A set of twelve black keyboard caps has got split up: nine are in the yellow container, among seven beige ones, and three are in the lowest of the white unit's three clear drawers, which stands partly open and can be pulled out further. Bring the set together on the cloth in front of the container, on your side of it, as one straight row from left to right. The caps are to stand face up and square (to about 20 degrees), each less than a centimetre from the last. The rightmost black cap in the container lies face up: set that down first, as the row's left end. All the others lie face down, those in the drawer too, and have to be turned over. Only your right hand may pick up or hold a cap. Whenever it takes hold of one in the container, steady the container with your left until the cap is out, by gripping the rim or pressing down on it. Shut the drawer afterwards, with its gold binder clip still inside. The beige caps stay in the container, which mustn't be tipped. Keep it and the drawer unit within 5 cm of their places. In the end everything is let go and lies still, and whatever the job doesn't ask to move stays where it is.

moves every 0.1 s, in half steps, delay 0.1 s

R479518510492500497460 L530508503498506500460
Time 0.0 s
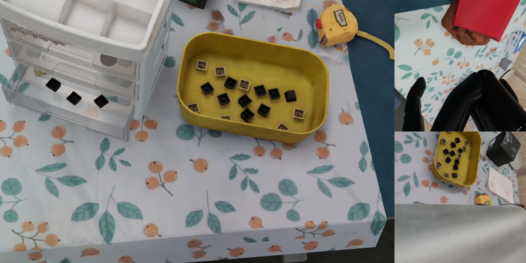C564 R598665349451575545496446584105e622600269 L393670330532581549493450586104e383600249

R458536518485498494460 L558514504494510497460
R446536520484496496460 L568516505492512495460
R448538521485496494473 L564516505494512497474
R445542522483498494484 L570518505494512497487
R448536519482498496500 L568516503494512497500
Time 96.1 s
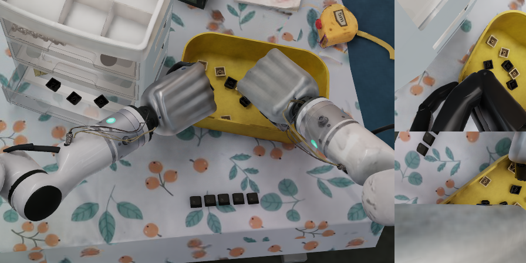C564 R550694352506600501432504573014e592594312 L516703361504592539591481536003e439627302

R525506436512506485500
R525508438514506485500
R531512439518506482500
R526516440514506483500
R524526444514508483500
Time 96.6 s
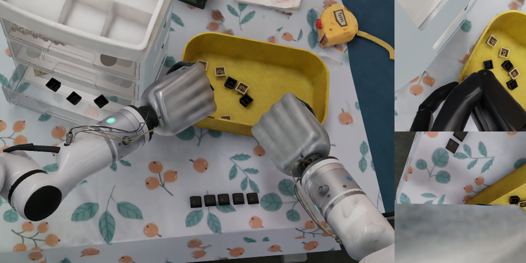C564 R558695338524596515435504576014e594611307 L516703361504592539591481536003e439627302

R526536446518508480500
R521538450514506483500
R511540471516504484500
R505542488518504482500
R501544492514504483500
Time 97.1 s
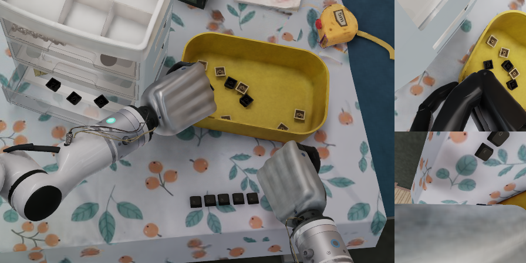C564 R563703328541587527440503580014e591632296 L516703361504592539591481536003e439627302

R502528496511504489500e494538457
R500522500514504485500e491540451
R502522500516506482500
R496520500516504484500
R498510502509502489500
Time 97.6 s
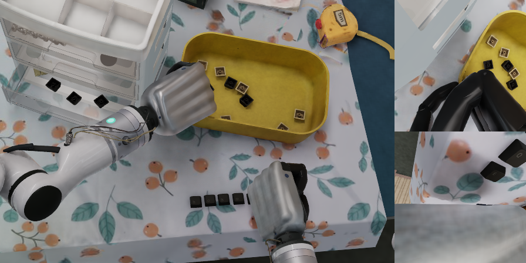C564 R564710327554577536443502582014e586644285 L516703361504592539591481536003e439627302

R500508500511504487500e488524463
R502512500516504484500e479530448
R500512498509504491523
R500502502502502496523
R500500502500500500513
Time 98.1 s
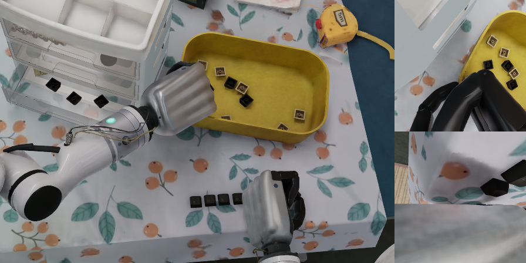C564 R564712327562567541445500583016e581650277 L516703361504592539591481536003e439627302

R500502500500500500505
hold
hold
hold
R498500500491500513500
R498500500481500528500
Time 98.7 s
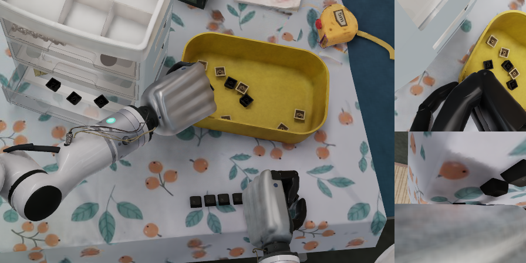C564 R564712327562567541445500584024e581650277 L516703361504592539591481536003e439627302

R502498502478498534500
R502498502479498532500
R502496502479498532500e554452522
R500496502481498532500e552450520
R504498500481500532500
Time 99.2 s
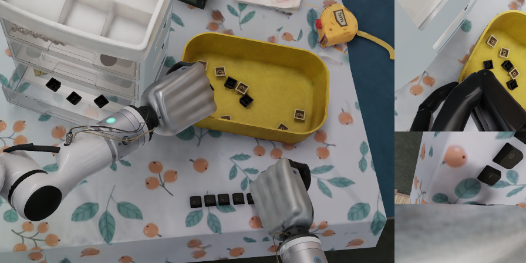C564 R563713327536590525444499583024e594639285 L516703361504592539591481536003e439627302

R502498500479498530500
R502496502479498530500
R502496504479498530500
R504498502481496530500
R504498502481496530500
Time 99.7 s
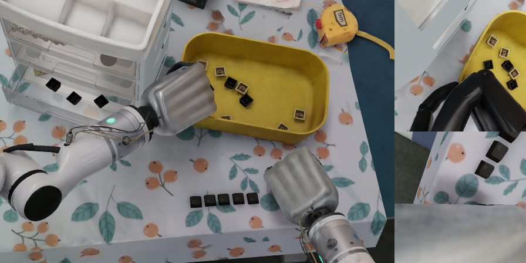C564 R562713326510599508445498583024e603626291 L516703361504592539591481536003e439627302

R508500501479496528500
R508500505481496528500
R508500505481496526500
R510502503481496526500
R510500505481496528500
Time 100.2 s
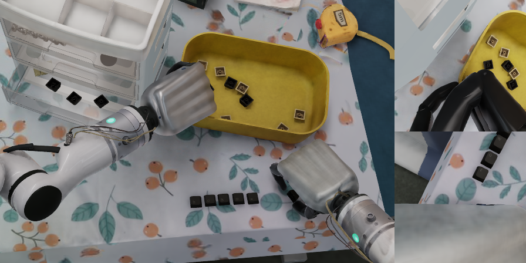C564 R561713326475596487444497583024e607614294 L516703361504592539591481536003e439627302

R512502503481496526500
R510502505483496526500
R508504505481498528500
R508504505483496528500
R505502507485496529500
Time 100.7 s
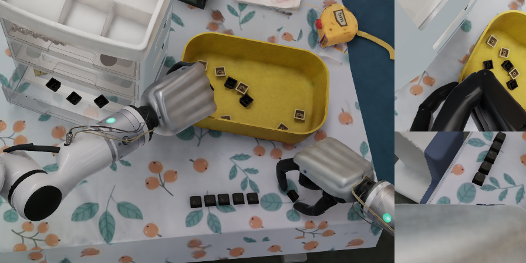C564 R561713326449580469444497583024e606613295 L516703361504592539591481536003e439627302

R506502505483496528500
R506504503483496528500
R506504503493496513500
R504504502
hold
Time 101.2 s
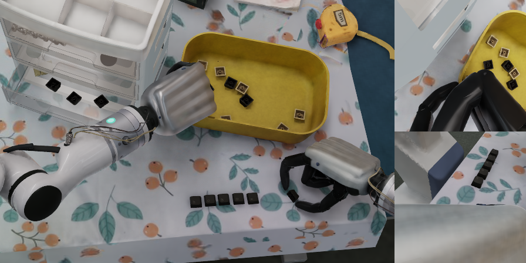C564 R562713326434563459444496583025e604622293 L516703361504592539591481536003e439627302

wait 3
R500500500500496500500
R502500498500492500500
R502500500502494500495
R500500500502496500495
R498500498500498502495
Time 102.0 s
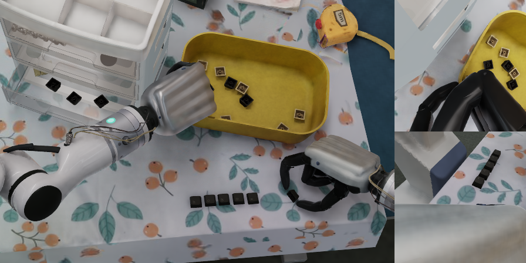C564 R562713326436563457441495580025e603623293 L516703361504592539591481536003e439627302

R500502498498500502495
R500502498498500500495
R500502498500500500495
R500500498500500500495
R500500500500500500495
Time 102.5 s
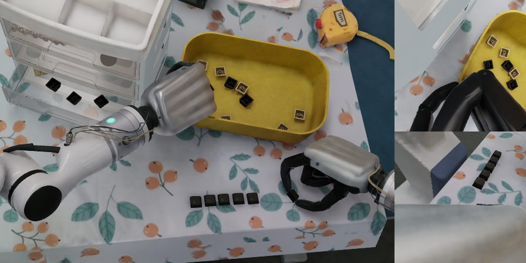C564 R562713326436563456440495580016e603623293 L516703361504592539591481536003e439627302

R500500500500500500495
R500500500500500500495
R500500500500500500495
R498490502503502494495
R496482502505504490507
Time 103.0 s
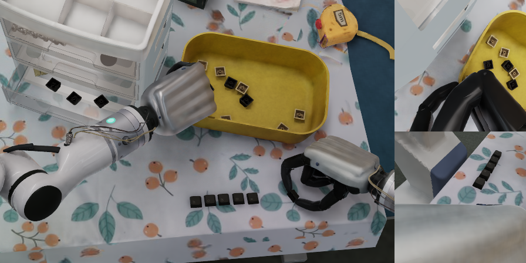C564 R562713326437564457440495580014e603622293 L516703361504592539591481536003e439627302

R489484505510512483500
R487494505515518473500
R478496500513520473500
R476494500513518475500
R476494500513518475500
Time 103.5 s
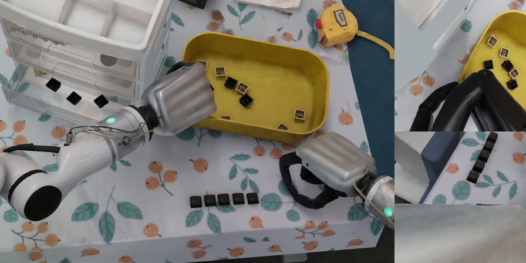C564 R561712328450583473448496585014e606612296 L516703361504592539591481536003e439627302

R478496500515520475500
R476498500515518475500
R474498499515518475500
R474498501517518476500
R476498501517520476500
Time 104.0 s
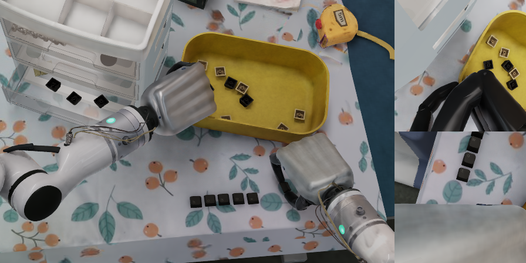C564 R558712329474596493460496592014e605619293 L516703361504592539591481536003e439627302

R478500502517520474500
R480500502517518474500
R480502500515518473500
R486504501513518469500
R484504498511518469500
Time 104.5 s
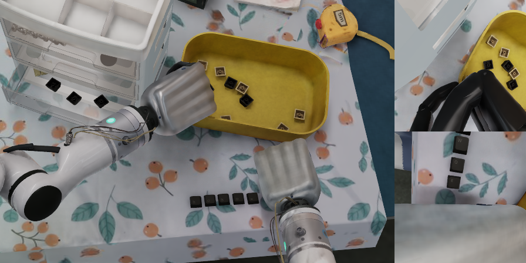C564 R555712330502599510472491596014e594637288 L516703361504592539591481536003e439627302

R486504497508518467500
R487500491501514474500
R491494487494510483500
R497492488491508487500
R495494491495506491500e491510487
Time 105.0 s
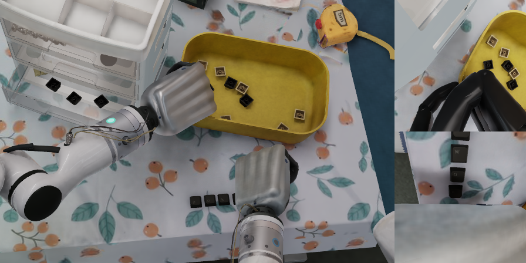C564 R553712327527596509481496598014e579647285 L516703361504592539591481536003e439627302

R495498493496502496500e500508484
R499504492494502499500
R500508496
R500510498
R502508500500500500523
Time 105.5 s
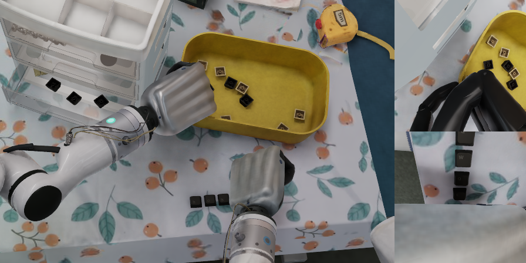C564 R552712326530595505483500598014e578649283 L516703361504592539591481536003e439627302

R500504498500500500523
R500502498500500500512
R498500500500500500505
hold
hold
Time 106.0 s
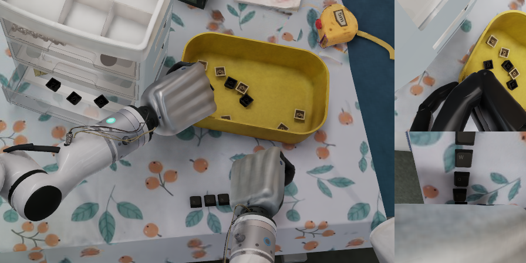C564 R553713326530595505483500599024e578649283 L516703361504592539591481536003e439627302

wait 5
R500480500506500501500
R500458500512500501500
R500444498522500504508
R500438498530500505508
R503438510532500505506e513510467
R503440526532500505500e520506466
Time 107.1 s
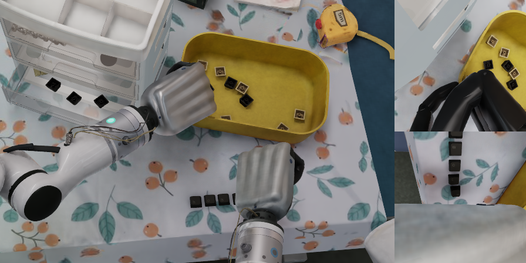C564 R552700327527593523483481597028e578649282 L516703361504592539591481536003e439627302

R511460545519494512500
R508474563508486517500
R507484545503490510500
R503492547496486516500e557462512
R502500561491478525500e576436522
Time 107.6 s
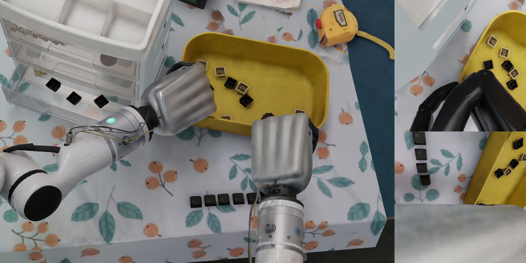C564 R553693338515592535479468592029e588644283 L516703361504592539591481536003e439627302

R508498573489476525500
R499502572486474523500
R487506569484474522500
R481512564482474520500
R472518555480476518500
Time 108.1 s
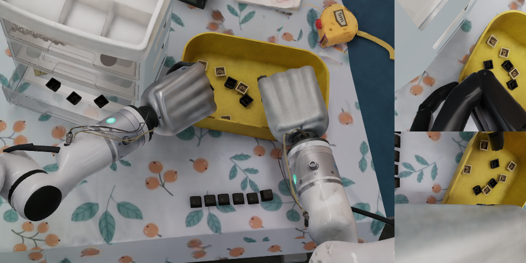C564 R551694355484596523468473591029e602626292 L516703361504592539591481536003e439627302

R469522551478478516500
R460526540478478516500
R458526536478478514500
R457530530476480514500
R459530530477482512500
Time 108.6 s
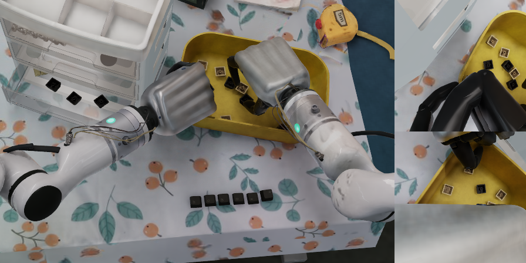C564 R540701365465594498454485588029e600615301 L516703361504592539591481536003e439627302

R463532526479484510500
R470530521481486510500
R480524516485490507500
R490522515490494499500
R489520511492496497500
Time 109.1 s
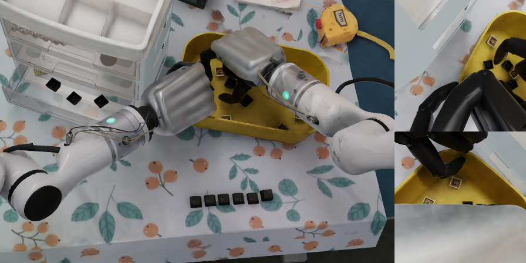C564 R531707370457587478445494584029e594615306 L516703361504592539591481536003e439627302

R489518507492496497500
R491516505492498497500
R494512503494498497500
R496514500
R500516500
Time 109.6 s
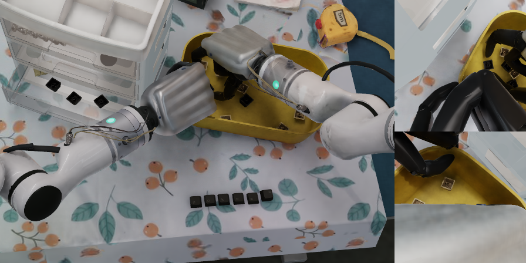C564 R528710372458586472444499583029e589616309 L516703361504592539591481536003e439627302

R500514500
R498508500500500498495
R498506500500500500495
R498502500500500500495
R500502498500500498495
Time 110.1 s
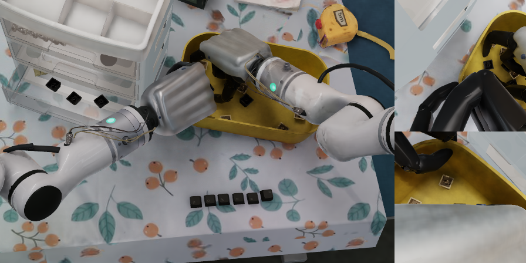C564 R528713372459587472444500583029e587618309 L516703361504592539591481536003e439627302

R500502498498500500495
R500502498498500502495
R504502500500500500495
R500500498500500500495
R500500498500500500495
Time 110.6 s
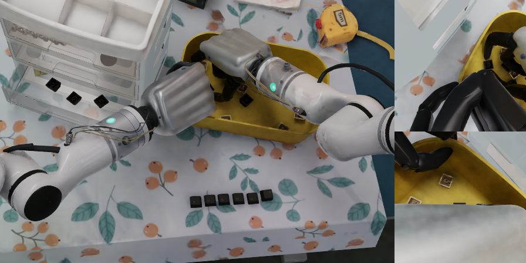C564 R528713372459587472443500582019e587618309 L516703361504592539591481536003e439627302

R500500498500500500495
R502500500500500500495
R500500500500500500495
R500500502500500500495
R500500502500500500495
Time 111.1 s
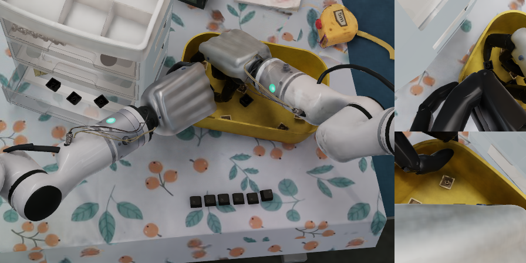C564 R528713371459587472443500582014e587618309 L516703361504592539591481536003e439627302

R500500500500500500507
hold
hold
hold
hold
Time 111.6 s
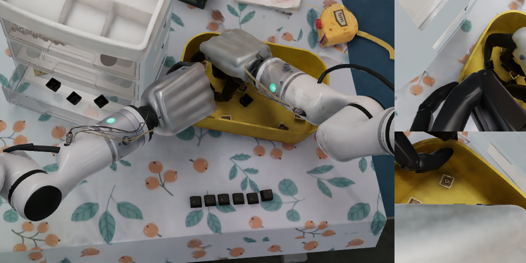C564 R528713372459587472443500582014e588617309 L516703361504592539591481536003e439627302

R515484492505502490500
R517482488507502489500
R517466476505506488500
R533462469510504481500
R541458458510504485500
R547462457510504481500
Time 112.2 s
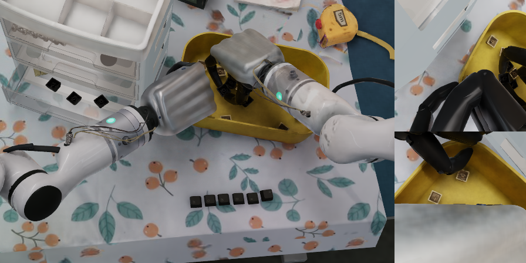C564 R535707367472594480445501584014e594610308 L516703361504592539591481536003e439627302

R529476471505504488500
R527476471505502490500
R542472464510502483500
R553466457512504479500
R531480469505504488500
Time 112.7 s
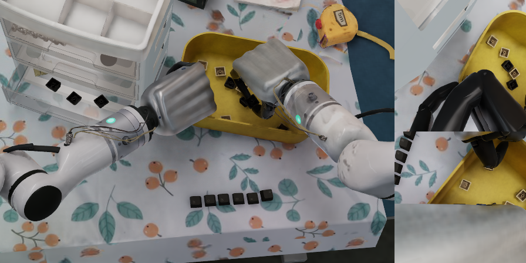C564 R546699359486598489447502585014e598602307 L516703361504592539591481536003e439627302

R530482467505504488500
R541478458510504483500
R548476447510506481500
R532486463505504488500
R524490458505504488500
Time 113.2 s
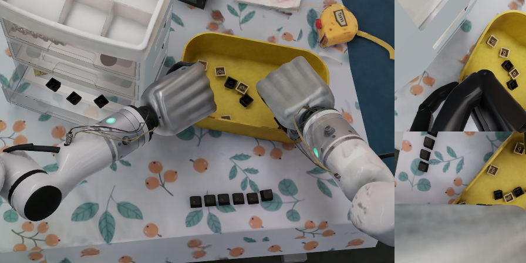C564 R555694349500600497450503587014e601601305 L516703361504592539591481536003e439627302

R532490447510504483500
R534494429510504483500
R521498454505504490500
R517514455505506488500
R522522448510504481500
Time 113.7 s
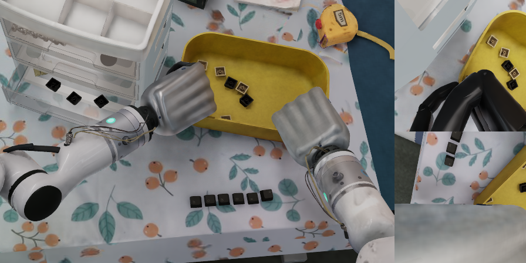C564 R562692338514599505453503588014e603610301 L516703361504592539591481536003e439627302

R523536430508506481500
R517548455510506481500
R506558479510504483500
R501554492510502485500
R503542494507502487500
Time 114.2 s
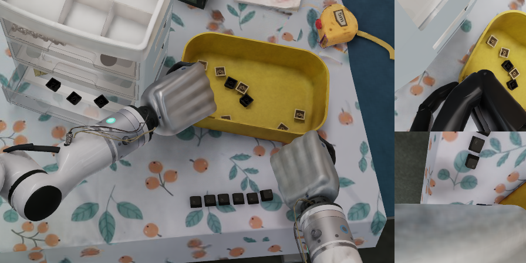C564 R566702328531594512456502590014e598630293 L516703361504592539591481536003e439627302

R502526496505502492500
R502520498507504489500
R502520498510504485500
R498522498507504487500
R502518500507504489500
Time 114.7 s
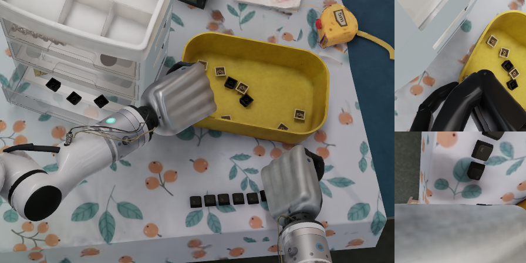C564 R566708328540590517458501591014e592639288 L516703361504592539591481536003e439627302

R502514500505502490500
R502512500507502487500
R500514500510504481500
R498512498507504487500e481526468
R500504498502502496524e498512478
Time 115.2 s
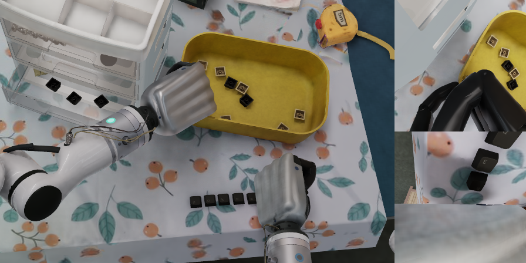C564 R566712328552582523459501591014e585645284 L516703361504592539591481536003e439627302

R506502499500502500524
R504500500500502500512
R500500500500500500505
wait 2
R500502498495500514500
R500502500489500529500
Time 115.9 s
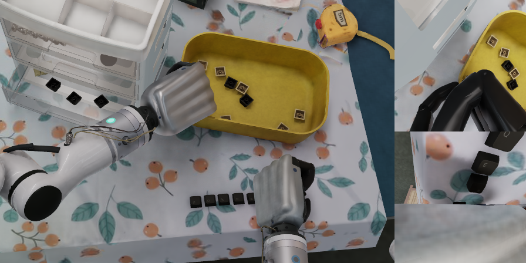C564 R566713328553582523460500592025e585646282 L516703361504592539591481536003e439627302

R504498502486500535500
R502496502485498533500
R502496500485496533500
R500498502486498535500
R504498502487498533500
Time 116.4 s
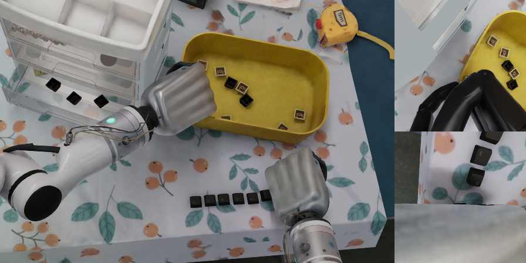C564 R566713327526596512460499592025e597636286 L516703361504592539591481536003e439627302

R502498502487496531500
R504498500487496531500
R504498500485496533500
R506498501485496531500
R508498503487498529500
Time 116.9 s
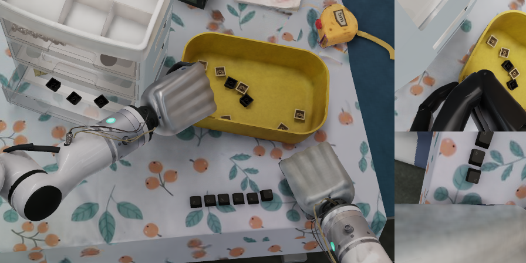C564 R565713327490599498460498591025e607622289 L516703361504592539591481536003e439627302

R508502503487498529500
R508502503487496531500
R510502503487496529500
R512502503489496527500
R508502503489496529500
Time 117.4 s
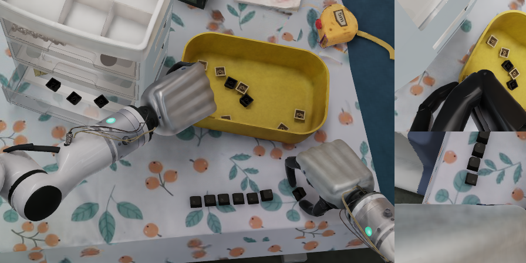C564 R564713327460590486460497591025e610614290 L516703361504592539591481536003e439627302

R510504503487496529500
R512504503487498529500
R508504503489496529500
R506502503489496531500
R508504503489498529500
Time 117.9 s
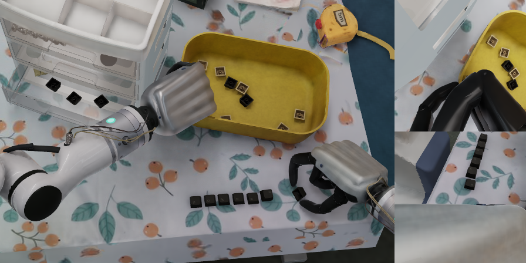C564 R565712327434571474460496591025e609616290 L516703361504592539591481536003e439627302

R508504503496498516500
R504504500
hold
hold
hold
